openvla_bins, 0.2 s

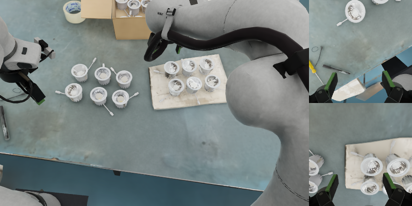R 45 -196 953, -12 50 86, 96 -14 22, 85. L -382 -30 751, -6 47 88, 76 59 -26, 86. Camera 888, 7 -45 -89

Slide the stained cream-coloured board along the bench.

159 119 133 130 105 90 255 165 112 145 123 137 141 255
